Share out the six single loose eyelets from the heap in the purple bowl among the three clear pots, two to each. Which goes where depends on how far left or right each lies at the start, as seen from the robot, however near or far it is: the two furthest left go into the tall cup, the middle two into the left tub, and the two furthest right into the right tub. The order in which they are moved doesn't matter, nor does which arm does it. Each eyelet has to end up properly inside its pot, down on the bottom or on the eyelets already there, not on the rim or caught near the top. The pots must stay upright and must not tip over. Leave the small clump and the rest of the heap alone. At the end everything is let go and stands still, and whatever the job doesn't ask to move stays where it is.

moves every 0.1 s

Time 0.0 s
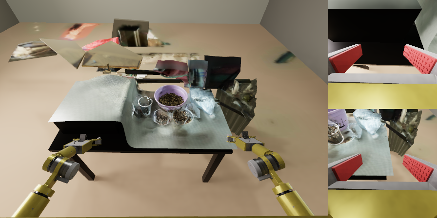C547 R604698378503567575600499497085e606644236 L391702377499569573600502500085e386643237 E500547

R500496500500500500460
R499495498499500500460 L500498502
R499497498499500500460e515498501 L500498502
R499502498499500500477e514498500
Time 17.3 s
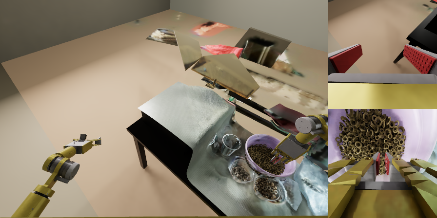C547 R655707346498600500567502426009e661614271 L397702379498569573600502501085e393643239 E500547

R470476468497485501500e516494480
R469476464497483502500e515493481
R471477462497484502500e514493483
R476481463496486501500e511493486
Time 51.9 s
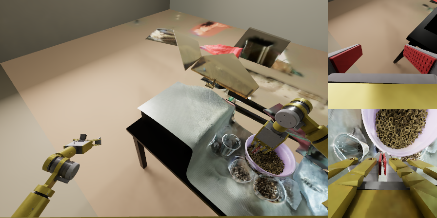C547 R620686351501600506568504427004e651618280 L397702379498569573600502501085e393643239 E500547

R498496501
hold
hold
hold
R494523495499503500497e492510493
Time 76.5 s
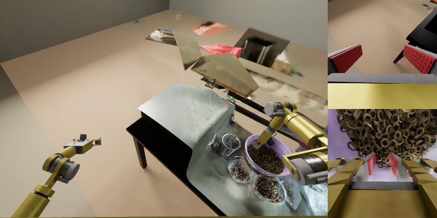C547 R645719373500600501421501439031e631610301 L397702379498569573600502501085e393643239 E500547

R500504500
R500503500
R500503500
R500502500500500500478
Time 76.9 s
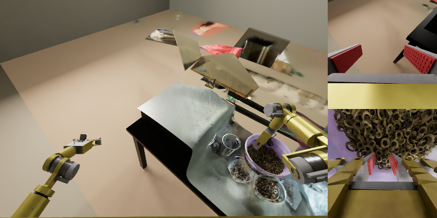C547 R645720374500600501421501439029e630609302 L397702379498569573600502501085e393643239 E500547

R499500500500500500478
R500500500500500500483
hold
hold
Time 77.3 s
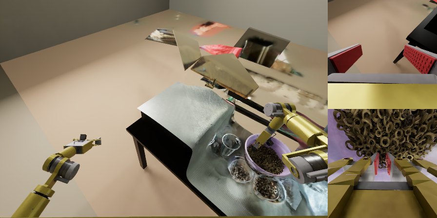C547 R645720374500600501421501439015e630609302 L397702379498569573600502501085e393643239 E500547

hold
R500494501500500500505
R499488500
R500491501
R501498500
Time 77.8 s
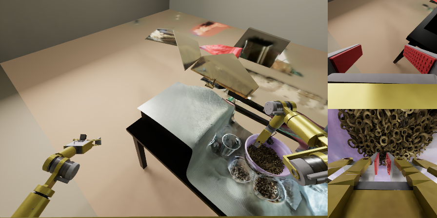C547 R644717374500600501422501438015e631610301 L397702379498569573600502501085e393643239 E500547

hold
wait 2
R496489503500503500500e500500500
R487464508500508500500e501499500
R482445509500510500500e501498501
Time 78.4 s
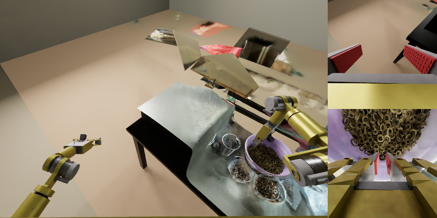C547 R641707375500600500417500445015e631611301 L397702379498569573600502501085e393643239 E500547

R487454506500508500500e500497502
R494480503500503500500e500498502
R499496501
hold
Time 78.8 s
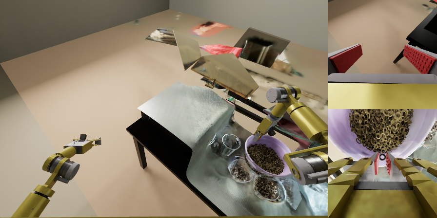C547 R639699376500600500414500449015e630610301 L397702379498569573600502501085e393643239 E500547

hold
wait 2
R470492505500493500500e487502504
R415476511500480500500e464505510
R402471511501478500500e458504511
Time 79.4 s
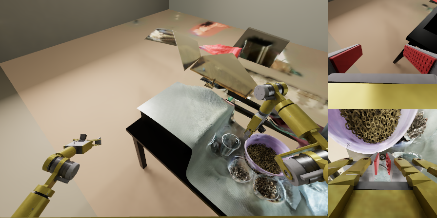C547 R618693378501600500424500435015e624611303 L396702379498569573600502501085e393643239 E500547

R447484506501489501500e478502505
R488496501
hold
hold
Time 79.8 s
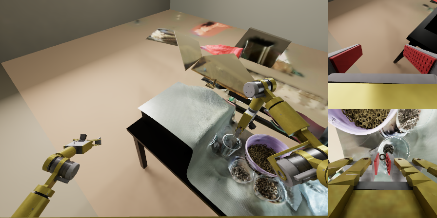C547 R610690379500600500428500431015e618612304 L397702379498569573600502501085e393643239 E500547

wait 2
R494514495501503500500e494510493
R481540485501508500500e483526481
R477546479500509500500e480527479
R486524487499504500500e489513489
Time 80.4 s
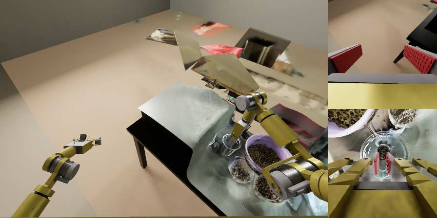C547 R604703373501600501422501438015e614619298 L397702380498569573600502501085e393643239 E500547

R496505497
hold
hold
hold
R499506500
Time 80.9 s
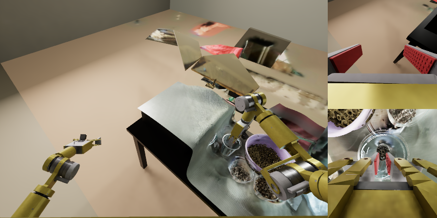C547 R604704374500600501421501438015e613619298 L397702379498569573600502501085e393643239 E500547

R499512499
R499514499
R499514499
R499514498
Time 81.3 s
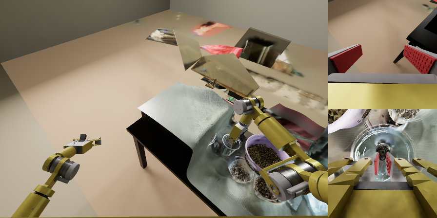C547 R603709374500600501421501439015e613620298 L397702379498569573600502501085e393643239 E500547

R499511498
R499511499
R500513500
R500512500
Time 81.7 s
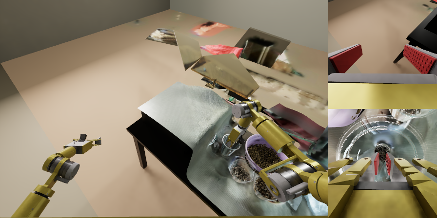C547 R603715373500600501421501439015e612620298 L397702379498569573600502501085e393643239 E500547

R500506499500500501514
R500501499500500501506
hold
hold
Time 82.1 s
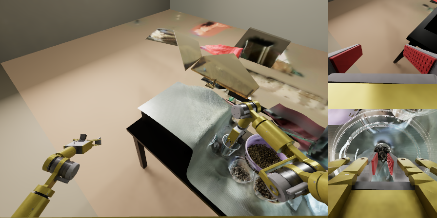C547 R603715373500600501421501439022e612620298 L397702379498569573600502501085e393643239 E500547

hold
hold
R500498500500500500495
R500496500500500500495
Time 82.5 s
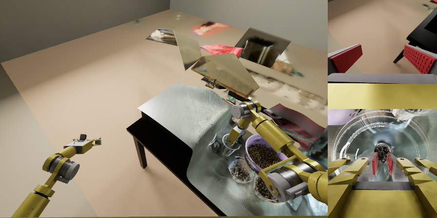C547 R603715373500600501421501438018e612620298 L397702379498569573600502501085e393643239 E500547

R500491500
R500487500
R500486501
R500486501
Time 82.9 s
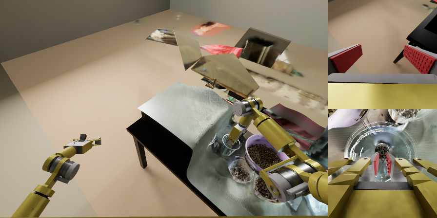C547 R603710373500600501422501438016e613620297 L397702379498569573600502501085e393643239 E500547

R500487500
R500487500500500500517
R500486501500500500517
R500485501500500500514
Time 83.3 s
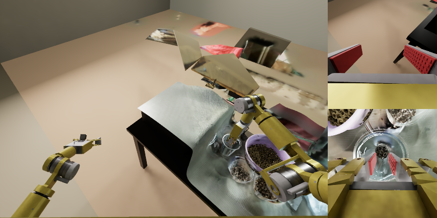C547 R603704373500600501422500438030e613620298 L397702379498569573600502501085e393643239 E500547

R500486501
R500486501
R500485501
R500488501
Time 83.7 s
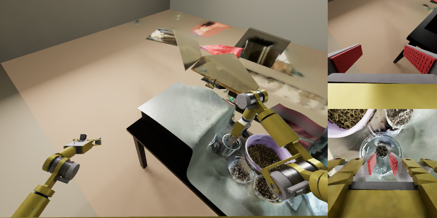C547 R603699373500600501422500438031e613619298 L397702379498569573600502501085e393643239 E500547

R500489500500500500540
R500487500500500500540
R500485501501500500540
R500486501501500500523
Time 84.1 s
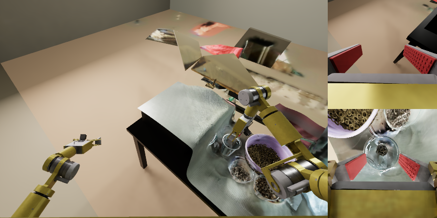C547 R603693373500600501422501438075e613619299 L397702379498569573600502501085e393643239 E500547

R500491500500501500511
R500497500
hold
hold
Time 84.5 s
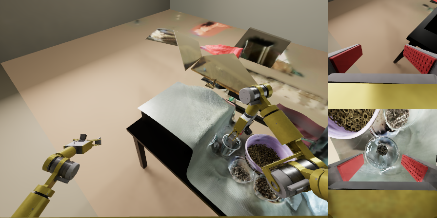C547 R603691373500600501421501438080e614618299 L397702379498569573600502501085e393643239 E500547

hold
hold
hold
hold
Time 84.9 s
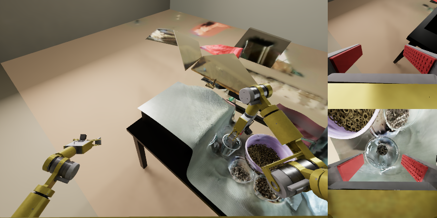C547 R603691373500600501421501438080e614618299 L397702379498569573600502501085e393643239 E500547

hold
hold
hold
hold
